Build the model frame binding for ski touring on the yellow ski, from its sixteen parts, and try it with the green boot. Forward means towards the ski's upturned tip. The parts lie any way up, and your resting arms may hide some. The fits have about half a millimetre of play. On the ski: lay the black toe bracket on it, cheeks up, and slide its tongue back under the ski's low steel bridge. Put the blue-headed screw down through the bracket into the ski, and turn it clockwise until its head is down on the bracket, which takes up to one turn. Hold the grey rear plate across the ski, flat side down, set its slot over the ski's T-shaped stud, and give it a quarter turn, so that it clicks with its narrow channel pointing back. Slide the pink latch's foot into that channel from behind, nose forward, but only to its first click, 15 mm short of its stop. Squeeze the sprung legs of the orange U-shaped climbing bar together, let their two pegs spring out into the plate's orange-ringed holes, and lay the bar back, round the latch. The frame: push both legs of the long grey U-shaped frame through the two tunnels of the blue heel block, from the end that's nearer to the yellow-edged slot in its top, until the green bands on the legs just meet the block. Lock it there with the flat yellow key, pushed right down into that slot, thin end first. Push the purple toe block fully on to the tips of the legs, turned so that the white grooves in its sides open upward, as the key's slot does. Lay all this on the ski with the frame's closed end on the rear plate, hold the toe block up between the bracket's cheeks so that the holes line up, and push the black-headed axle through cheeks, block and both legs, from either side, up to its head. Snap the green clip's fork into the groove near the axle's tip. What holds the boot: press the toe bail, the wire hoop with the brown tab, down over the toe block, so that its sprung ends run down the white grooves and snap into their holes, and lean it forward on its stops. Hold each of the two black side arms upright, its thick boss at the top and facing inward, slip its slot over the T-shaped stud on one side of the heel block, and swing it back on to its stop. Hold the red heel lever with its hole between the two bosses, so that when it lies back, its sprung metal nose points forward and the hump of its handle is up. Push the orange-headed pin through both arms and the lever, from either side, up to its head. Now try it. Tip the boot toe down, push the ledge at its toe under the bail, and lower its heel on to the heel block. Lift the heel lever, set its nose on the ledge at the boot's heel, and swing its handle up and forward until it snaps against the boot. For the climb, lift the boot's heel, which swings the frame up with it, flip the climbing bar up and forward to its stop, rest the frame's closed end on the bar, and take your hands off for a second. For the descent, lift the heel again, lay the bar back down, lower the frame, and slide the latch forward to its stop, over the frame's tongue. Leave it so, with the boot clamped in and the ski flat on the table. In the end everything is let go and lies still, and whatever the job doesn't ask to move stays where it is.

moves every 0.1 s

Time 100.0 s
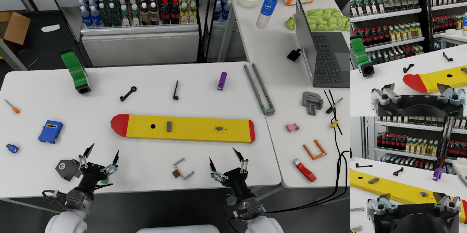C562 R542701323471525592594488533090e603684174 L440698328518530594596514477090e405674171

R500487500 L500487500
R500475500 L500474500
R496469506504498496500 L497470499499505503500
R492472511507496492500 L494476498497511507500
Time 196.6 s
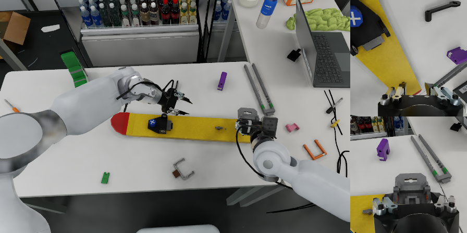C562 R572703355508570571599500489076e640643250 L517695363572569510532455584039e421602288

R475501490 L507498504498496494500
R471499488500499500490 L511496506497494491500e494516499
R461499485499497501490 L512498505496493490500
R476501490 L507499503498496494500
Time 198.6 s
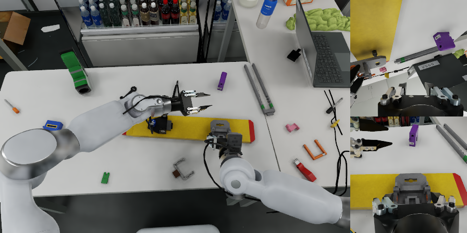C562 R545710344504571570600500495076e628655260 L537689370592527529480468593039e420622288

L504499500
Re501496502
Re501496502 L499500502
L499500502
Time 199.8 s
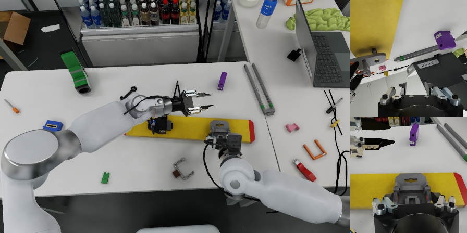C562 R545711345504571571600500494076e628654260 L537689370592526529480469593039e421623288

R501511499
R498509498
R500505500
R500503501
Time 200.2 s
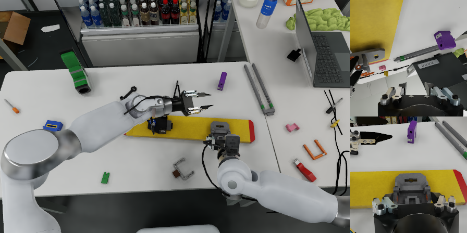C562 R546713345506571570600499493076e627656260 L537689370592526529480469593039e421623288

R498502499
R496501498
R497501497
R499502497
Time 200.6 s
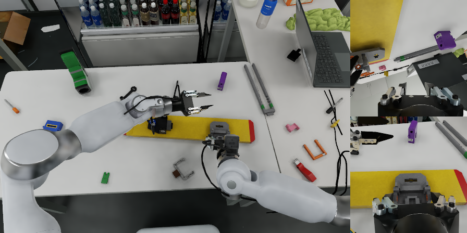C562 R545714345505571570600499493076e627656261 L537689370592526529480469593039e421623288

R500502498
R501501499
R500501500e502495502
R499501501e500496503
R499501500
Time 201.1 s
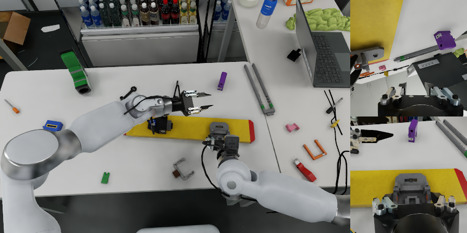C562 R545714344505571570600499493076e627655261 L537689370592526529480469593039e421623288

R499500499
R500500498
R501501498
R501501499
R500501501
R499501501
R498501501
R499501499
R500501498
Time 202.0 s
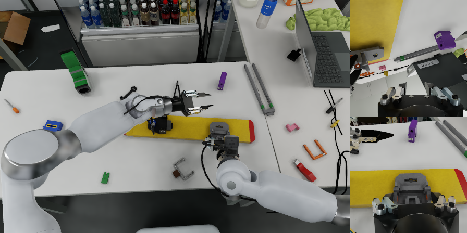C562 R545714344505571570600499493076e627655261 L537689370592526529480469593039e421623288

R501501498e503495501
R502501498e503494501
R500500500
R499501502
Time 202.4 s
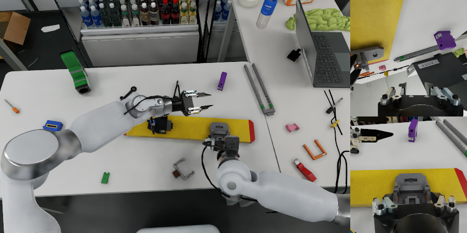C562 R545714344505571570600499493076e627654262 L537689370592526529480469593039e421623288

R499501501
R499500501
R500500499
R501500498
R500501499
R500502500
R500502500
R500503500
R500503500
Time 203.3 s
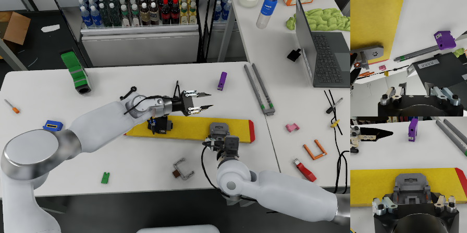C562 R545715344505571570600499493076e627654262 L537689370592526529480469593039e421623288

R500502500e501496502
Re501496502
hold
hold
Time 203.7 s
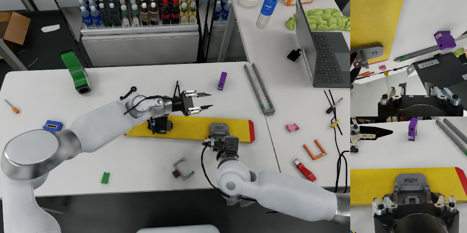C562 R545716344505571570600499493076e627653263 L537689370592526529480469593039e421623288

hold
R500501500
R500503500
R500504500
R501504500
R502502500501496500490
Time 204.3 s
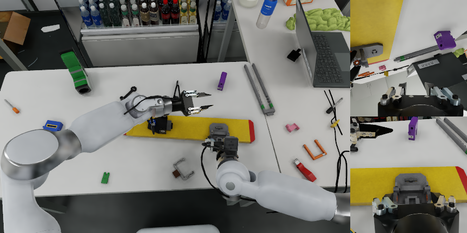C562 R545717344505571570600499494076e628653262 L537689370592526529480469593039e421623288

R503501500501492500490
R505500500500487500490
R506500500500484500490
R507500500500483500490
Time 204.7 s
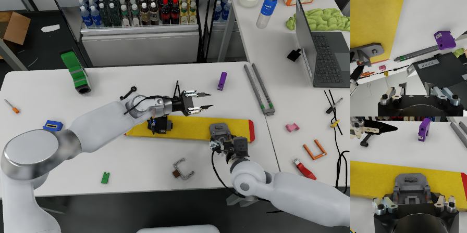C562 R547717344492570571599500511076e634647257 L537689370592526529480469593039e421623288

R507500500500483500490
R507500501500483500490
R507501502500483500490
R507501502499483500490
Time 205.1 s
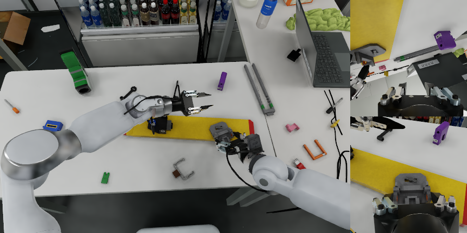C562 R549717345472570565592500540076e642638249 L537689370592526529480469593039e421623288

R507500502499484500490
R506500503500484500490
R506501503500483500490
R506501504500483500490
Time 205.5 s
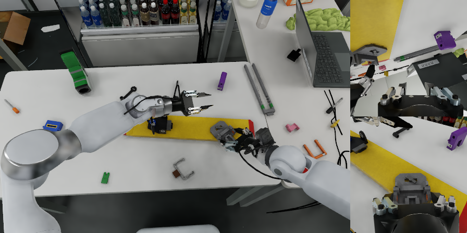C562 R552717346456570556578500562076e645633247 L537689370592526529480469593039e421623288

R506501504500483500490
R506501504500484500490
R506501505500484500490
R505501505499483500490
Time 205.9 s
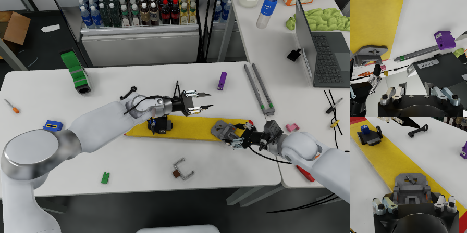C562 R554717348443570543560500580076e644631249 L537689370592526529480469593039e421623288

R505501505499483499490
R504501506500483499490
R504501506500483500490
R504501506500483500490
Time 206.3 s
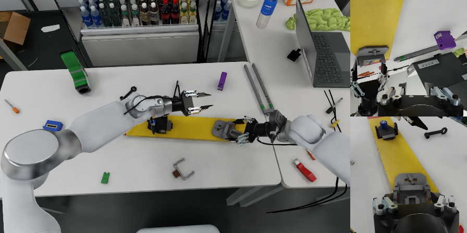C562 R555717350434570527537499593076e640631257 L537689370592526529480469593039e421623288

R504501506500483500490
R503501506499484500490e483508522
R503501506499484500490e481509523
R503501506500487500490
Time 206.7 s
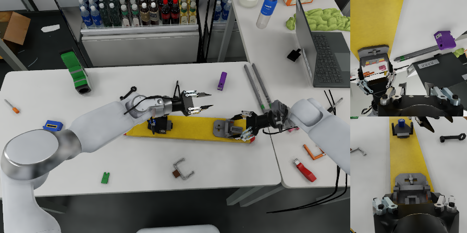C562 R556717352430570510514499599076e634634265 L537689370592526529480469593039e421623288

R502501505500490500490
R502501503500495500490
R502501501
hold
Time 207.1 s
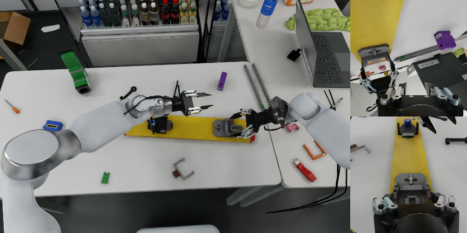C562 R556717353429570505507500600076e630634269 L537689370592526529480469593039e421623288

hold
R501501500500500499514
R501500500500500499508
R500500500500500500505
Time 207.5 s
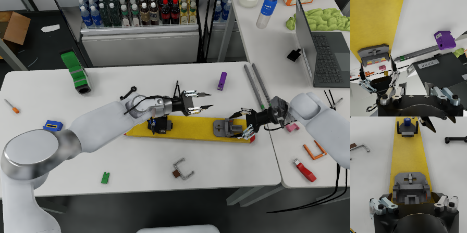C562 R556717353429571505507499600084e630634269 L537689370592526529480469593039e421623288

hold
R505494499
R511489498
R515484499
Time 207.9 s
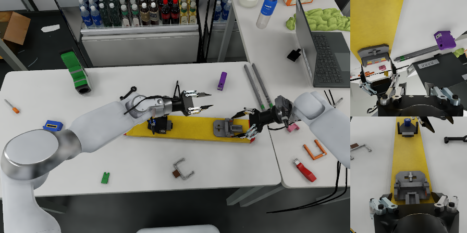C562 R559715352429571505507500600083e632633268 L537689370592526529480469593039e421623288

R515482499
R516478500501499499500 L496498493497498500500
R517475500502497497500 L493495487493496500500
R525481502503494493500 L490491480489495499500e482481493
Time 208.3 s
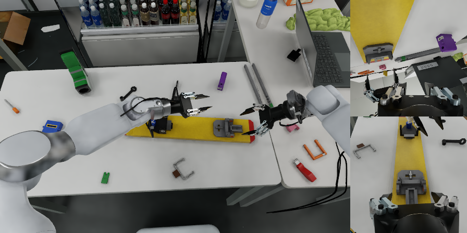C562 R567707352432573504503498600083e635629266 L535688367591528531475476594039e417621286

R532489503503491489500 L490490477487495498500e481479491
R525495503502494491500 L492495481491497499500
R524495504503494491500 L492495481491496499500
R531497501503491489500 L490492477487495499500
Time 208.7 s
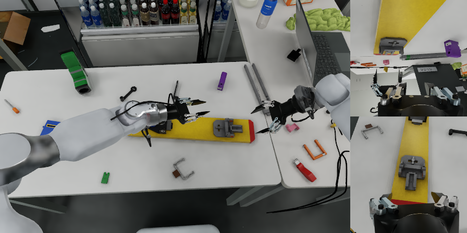C562 R579705353443582500491494599083e634624268 L531686360589531533468492594039e410615283

R526495504502493492500 L492491480490496499500
R526495504502493491500 L493490481491496498500
R532497503503491488500 L491491477487495498500e484485488
R525495504503494491500 L492492482490496499500e488486491
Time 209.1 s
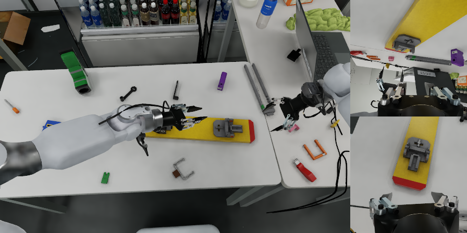C562 R591703354456590498479492597083e633620270 L528682352588534534461508592039e403611278

R525496503503494491500 L492492481491496500500
R532497501503491488500e498483504 L488493477487495499500
R526496502502493491500e497483504 L491493480490496498500
R527497503502493490500 L492492481491496499500
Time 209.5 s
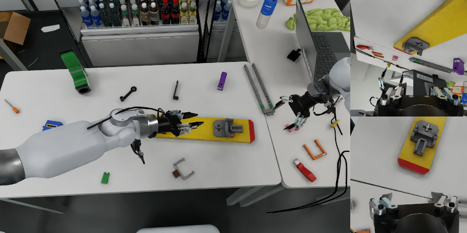C562 R603702355469595497467492594083e632615271 L524680345586538535455523586039e397608273

R534498502503491488500 L490491477488495499500
R525497502503493491500 L492490483491496498500
R525497503503493491500 L493491481490496498500
R532498502503491488500e499487500 L490491478487495499500
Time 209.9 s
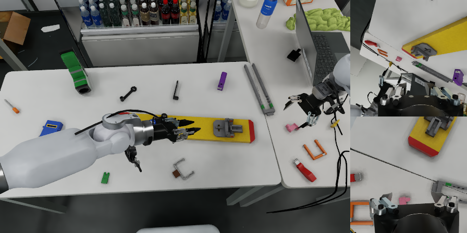C562 R613701356483598498457494590083e632613271 L520678338584541535450536579039e392607268

R525497502502493491500e499486501 L492491482491496499500
R526500501502493491500 L492491481491496499500
R532504502503491488500 L489491476487494498500
R523503501502493492500 L492491482491496498500
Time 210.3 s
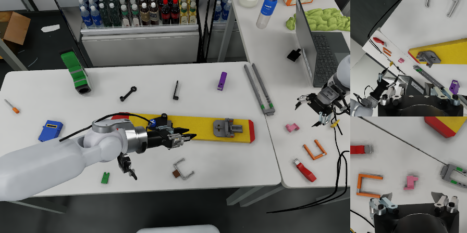C562 R627702357499600502445498583083e632609270 L516674330583545534445551566039e386605260

R507514500501497497500 L492491480490496499500e490492485
R502527501 L488490475486494499500e487491480
R501522497 L486489471485494498500
R501509498 L486490471484493498500
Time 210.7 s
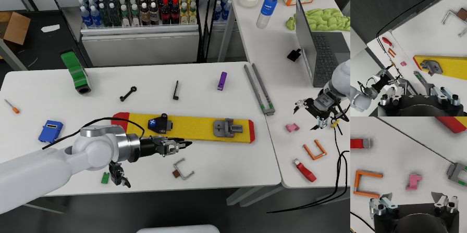C562 R629709357501600503444498583083e632611271 L511670320581549532441565548039e381603251

Re497495504 L486489471484493498500
Re497494504 L488489473486494498500
L493493482492497499500
L494494485493498500500
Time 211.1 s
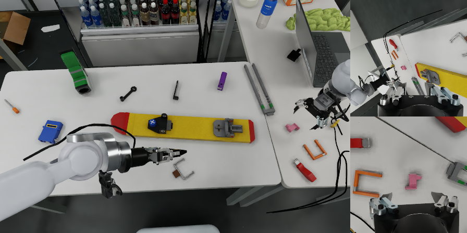C562 R629709357501600503444498583083e632610271 L507667311580553529440574531039e377603242

L493495485492496500500
L494494487493497499500
L495496488494498499500
L496498493497498500500
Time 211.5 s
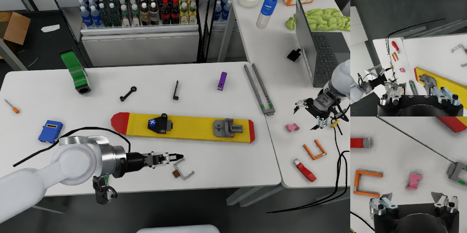C562 R629709357501600503443498582083e632610272 L504665307579554527440577521039e375603238

L497498493497499500500
L497498492497499499500
L497498493497498500500
L497498492496498500500
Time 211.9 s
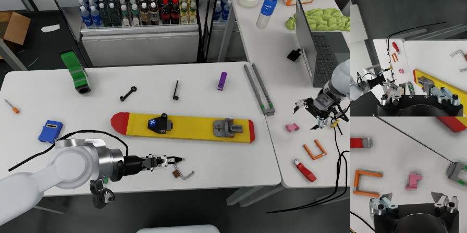C562 R629709357501600503443498582083e631610272 L503664304579555527440578516039e374604235

Re498495502 L497496493497499499500
Re498495502 L498498495
L499500497
hold
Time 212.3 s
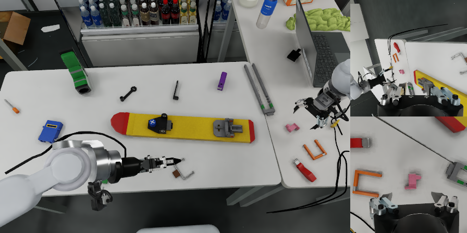C562 R628709358501600503443498582083e631609272 L503664303579555526441579514039e373604233

hold
hold
hold
hold
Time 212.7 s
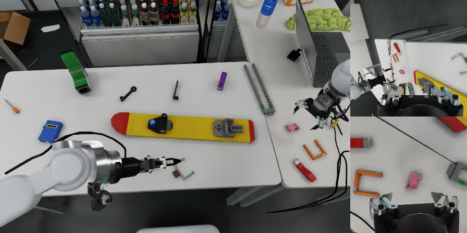C562 R629709357501600503443498582083e631609272 L503664303579555526441579514039e373604233

hold
hold
R499500500500499499463
R499500500500499499463
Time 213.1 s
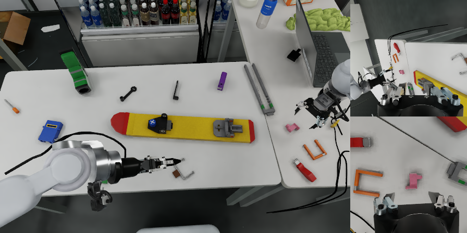C562 R629709357502600503443499582063e631608272 L502664303579555526440579514039e373604233

R499500500500500500474
R500500500500500500492
hold
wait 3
R500507500
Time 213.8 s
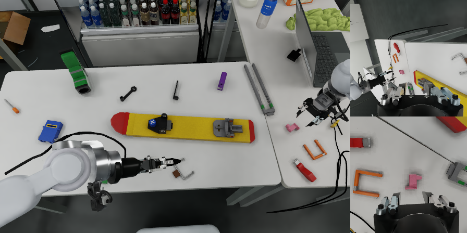C562 R628709358501600503443498582047e631609272 L502664303579555526440579514039e373604233

R500513501
R500519499
R500520499
R501518499
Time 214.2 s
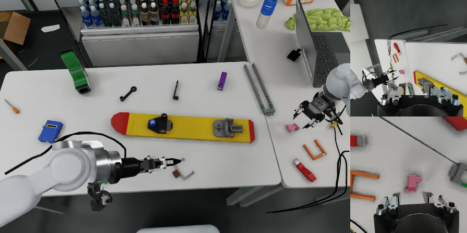C562 R628715358501600503443498582047e630611274 L502664303579555526440579514039e373604233

R501512499
R501509498
R501509499
R501509499
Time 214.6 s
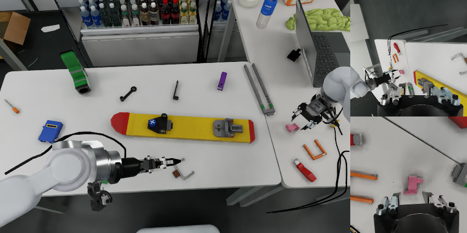C562 R628719358501600503443498582047e629613274 L502664303579555526440579514039e373604233

R501509499
R501507499
R501507499
R501507499
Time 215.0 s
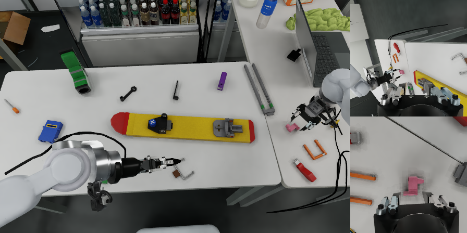C562 R628721358502600503443498582047e628614275 L502664303579555526440579514039e373604233

R500505498
R500503498
R500502499
hold
hold
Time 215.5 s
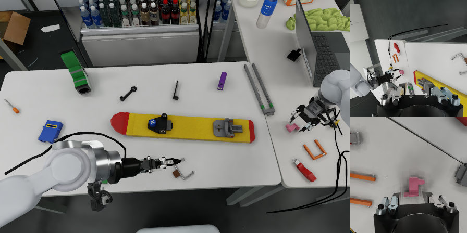C562 R628722358502600503443498582047e628614275 L502664303579555526440579514039e373604233

hold
hold
R500500500499500500470
R500500500499500500470
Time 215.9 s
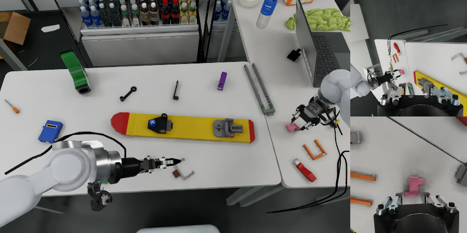C562 R628722358502600503443499582033e628614275 L502664303579555526440579514039e373604233

R500501500500500500480
R500500499500500500488
R500500499500500500488
R500500499500500500488
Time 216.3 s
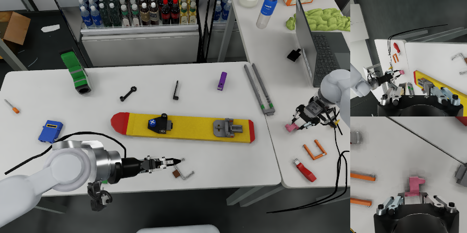C562 R628722358502600503443499582029e628614275 L502664303579555526440579514039e374604234

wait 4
R500488500 L512508503500500501492
R500475500 L523515506500500501492
R490469500502498502490 L525518505499501500494
R479470497503496504490 L521517507
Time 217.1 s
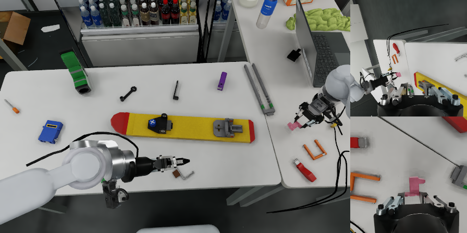C562 R626714356500600503441498581029e631610272 L511669305579556526440579514032e377602244

R478477495502496504490 L516514506
R474482494503495505490 L508507503
R469486491504495505490 L502502502
R466486489504494505490 L500499502
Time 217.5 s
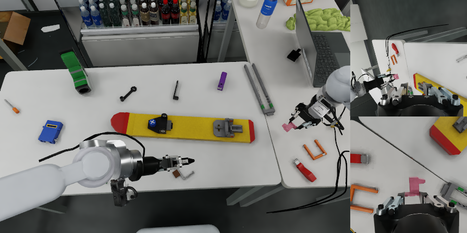C562 R616708352494600506437491577029e636607266 L513672306579556525440579514032e380602249

R477490494502496504490
R478491495502496504490e507503491
R472489492503495505490
R465489488503494506490
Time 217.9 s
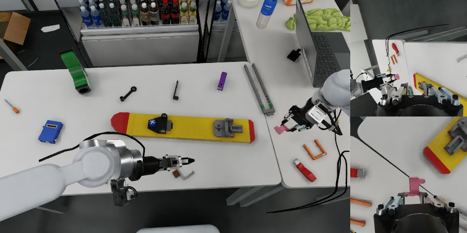C562 R606705348487599508433485572029e639607261 L514672306579556525440579514032e380602249

R478492494502496503490
R479491495503496503490
R472489492504495504490
R465488489504494505490
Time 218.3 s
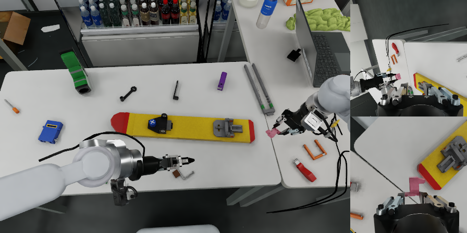C562 R596702344481598511429479567029e642607258 L514671306579556526440579514032e380602249

R478491494502496504490
R480491494502497504490
R473489492503496504490
R465488489504494505490
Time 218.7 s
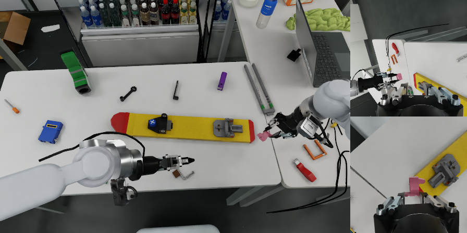C562 R585699339475596512427473562029e643607255 L514671306579556526440579514032e380602249

R478492494503496503490e503506494
R480492493502496503490e503507494
R472491490503495505490
R465490488503494506490
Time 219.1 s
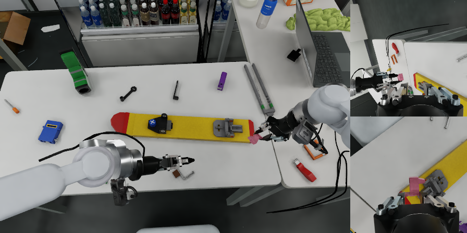C562 R575696335468594514424466556029e645609253 L514671306579556526440579514032e380602249

R480494493502497503490
R480493493502497503490
R473491490503495505490
R466489488503494505490
